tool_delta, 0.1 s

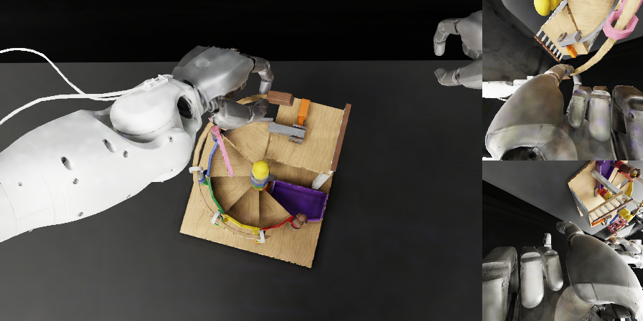R 308 780 316, -26 97 2, -8 0 -100, 23, tips -48 -78 195, -44 -108 195, -26 -77 96, -8 -80 90, 10 -86 79. L 37 762 253, 56 83 -3, 4 1 100, 6, tips -42 88 188, -41 100 188, -25 79 99, -6 81 93, 14 87 84. Camera 1030, 0 98 20, 100 0 0

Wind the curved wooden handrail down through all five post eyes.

R500500500500500500502t500500500i500500500r500500500l500500500 L504501499498500497494t500500500m500500500
